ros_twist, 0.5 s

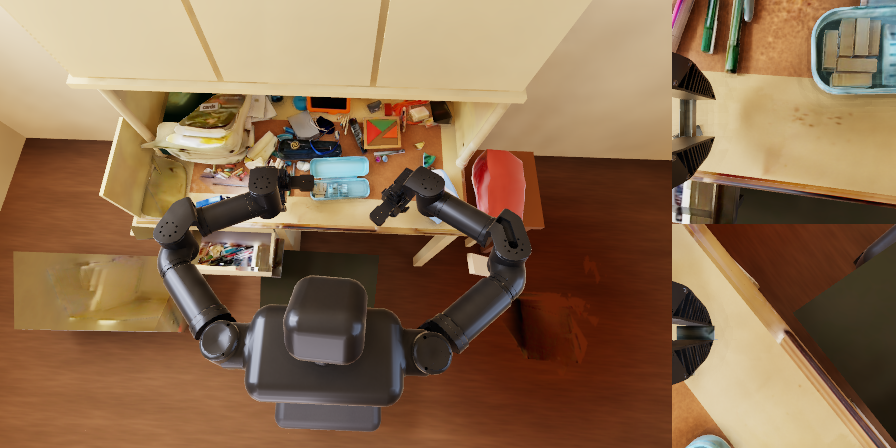R 458 -204 53, 0 0 -100, 64 77 0, 11. L 476 184 46, 0 0 -100, -100 -7 0, 32. Camera 27 -21 1231, 30 1 -95, 3 -100 0

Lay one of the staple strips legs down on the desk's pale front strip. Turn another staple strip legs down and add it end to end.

right_twist: {linear: {x: 0.000, y: 0.000, z: 0.000}, angular: {x: 0.00, y: 0.00, z: 0.00}}
right_gripper: {position: 0.003}
left_twist: {linear: {x: -0.001, y: 0.001, z: 0.008}, angular: {x: -0.01, y: 0.00, z: 0.00}}
left_gripper: {position: 0.024}
